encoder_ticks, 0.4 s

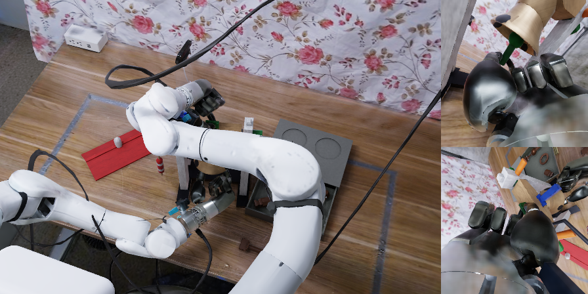R joints 48 -18 -106 -108 -33 -48 78, 577 -17 324, 5 -48 -88, -99 -16 3, 6, tips 5 -163 233, 5 -177 235, 9 -149 145, 31 -152 138, 49 -153 126. L joints 2 28 109 -95 144 -2 -56, 578 -19 133, 90 39 21, 40 -92 -1, 13, tips -30 160 222, -29 183 221, -17 159 128, 3 162 122, 21 171 111. Camera -113 -283 1311, 53 19 -83, 33 -94 0
2592,1838,845,819,1674,1497,2940,6,5,-163,233,5,-177,235,9,-149,145,31,-152,138,49,-153,126,2073,2363,3289,963,3686,2021,1410,13,-30,160,222,-29,183,221,-17,159,128,3,162,122,21,171,111

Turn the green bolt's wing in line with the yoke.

2593,1839,845,820,1678,1495,2938,0,5,-163,233,5,-177,235,9,-149,145,31,-152,138,49,-153,126,2073,2362,3291,962,3682,2020,1411,6,-30,159,223,-29,183,221,-17,159,128,3,162,122,21,171,111
